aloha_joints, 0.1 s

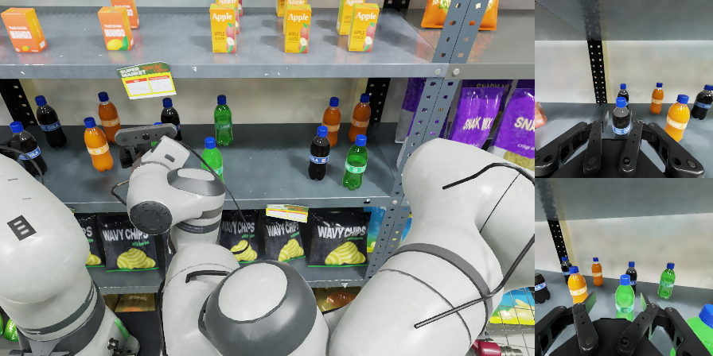R joints -49 -98 109 -119 30 183 75, 462 248 149, 96 18 -19, 19 -98 0, 88. L joints -43 -94 115 -153 13 198 98, 470 609 153, 98 -2 -18, -2 -100 0, 49. Camera -328 13 690, 76 -5 -64, -5 -100 2
[-0.751, -1.639, 2.009, -2.670, 0.223, 3.458, 1.707, 0.56, -0.862, -1.714, 1.907, -2.082, 0.528, 3.202, 1.308, 1.00]

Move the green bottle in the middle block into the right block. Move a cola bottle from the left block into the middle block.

[-0.753, -1.643, 2.010, -2.667, 0.226, 3.457, 1.708, 0.57, -0.848, -1.719, 1.905, -2.096, 0.538, 3.193, 1.310, 1.00]
